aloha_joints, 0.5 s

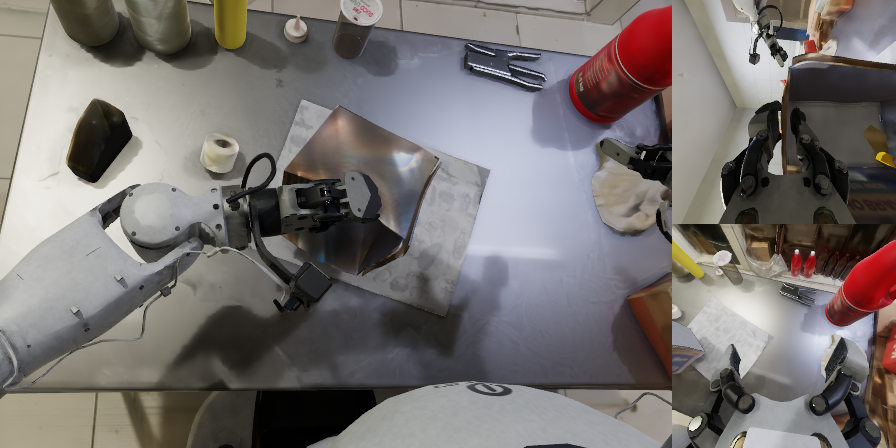R joints -86 -38 111 -125 -29 5 67, 456 -346 279, 79 22 -58, 25 -97 -3, 120. L joints 49 -30 -29 -109 117 14 37, 347 42 267, 14 -99 3, -8 -5 -100, 12. Camera 150 207 867, 26 -19 -94, -3 -98 19
[0.853, -0.519, -0.500, -1.910, 2.040, 0.242, 0.647, 0.10, -1.507, -0.659, 1.929, -2.185, -0.501, 0.080, 1.168, 1.00]

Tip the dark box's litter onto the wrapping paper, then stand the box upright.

[0.849, -0.822, -0.457, -1.642, 2.316, 0.581, 0.711, 0.04, -1.507, -0.659, 1.929, -2.185, -0.501, 0.080, 1.168, 1.00]
